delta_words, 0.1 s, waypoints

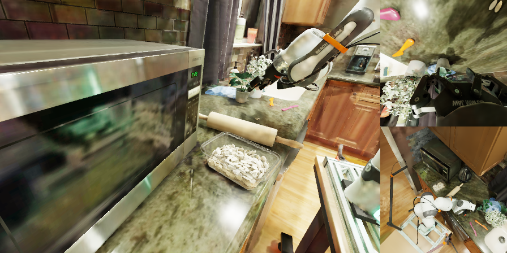R 344 246 913, -32 78 54, -85 1 -53, 82. Camera 567, 3 46 89, 100 -7 0

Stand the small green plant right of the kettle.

R left 7 down 3 away 54 tipaway 5 cw 3 tipleft 4 open 6
